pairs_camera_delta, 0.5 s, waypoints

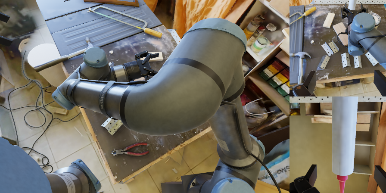R 79 -145 745, 94 -28 20, -34 -85 40, 88. L -364 -177 469, 54 14 83, 39 83 -39, 88. Camera 760, 6 -44 -89

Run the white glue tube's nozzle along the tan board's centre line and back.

R: position x=+34 y=-6 z=+14 rotation rx=+0.0 ry=-0.1 rz=-0.1 | L: position x=+0 y=+0 z=+0
